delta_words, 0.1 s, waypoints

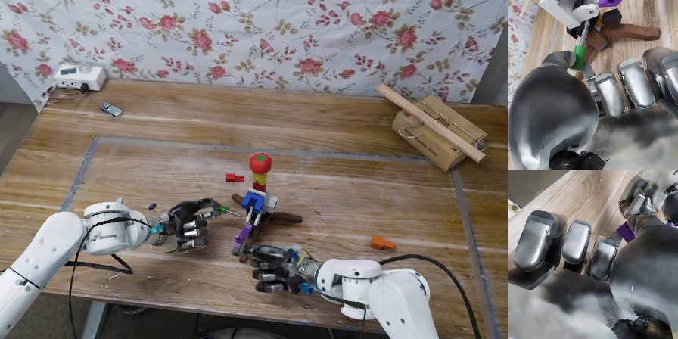R -38 781 367, -93 1 37, -11 -96 -27, 13, tips 34 -147 241, 32 -170 241, 29 -143 144, 51 -138 138, 63 -148 117. L -82 796 484, 93 4 37, -3 100 -4, 12, tips -38 158 226, -39 181 227, -14 157 133, 6 159 130, 23 168 117. Camera 891, 0 80 60, 100 0 0

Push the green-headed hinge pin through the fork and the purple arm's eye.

R right 3 down 1 away 2 tipaway 0 close 13t500500500 L right 0 tipaway 0 close 12t500500500m500500500r500500500
